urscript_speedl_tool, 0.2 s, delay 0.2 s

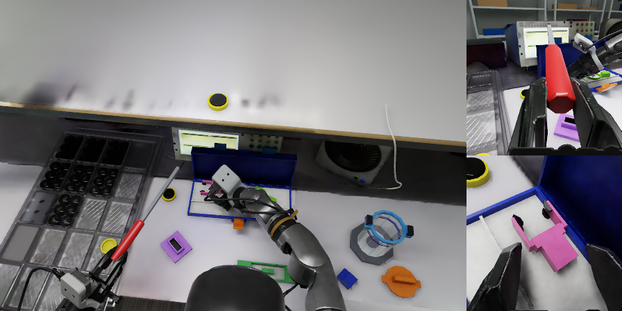R -33 791 444, -57 61 54, 63 -10 77, 52. L -228 669 223, 48 -10 87, 87 -2 -48, 18. Camera 820, 1 82 58, 100 -1 0

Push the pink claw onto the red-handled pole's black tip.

speedl(in_tool([-0.010, -0.004, 0.018, 0.02, 0.00, 0.00]), a=5) # right
rq_move(89) # right
speedl(in_tool([0.000, 0.000, 0.000, 0.00, 0.00, 0.00]), a=5) # left
rq_move(255) # left
